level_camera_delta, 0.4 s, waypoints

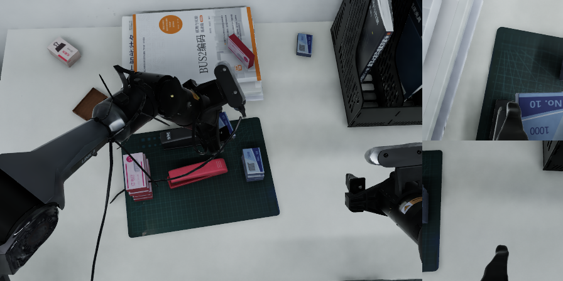R 270 679 211, -5 79 61, 100 0 10, 74. L 22 744 337, 46 87 19, 35 2 -94, 53. Camera 854, 0 93 38, 100 0 0

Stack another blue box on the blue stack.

R500500500500500500499 L534514475499512499494
